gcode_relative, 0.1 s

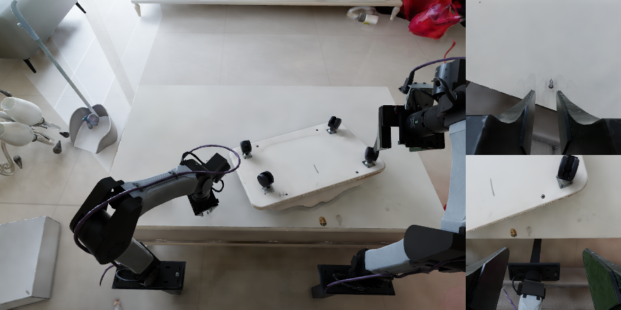R 277 -358 303, 46 -1 -89, -1 -100 0, 87. L 197 154 28, 16 11 -98, 45 -89 -3, 25. Camera -112 49 849, 54 2 -84, 2 -100 -1

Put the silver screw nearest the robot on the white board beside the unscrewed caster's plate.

T2 G91 G1 X-0.2 Y0.0 Z-2.0 A0.0 B0.0 C0.0 S24.4
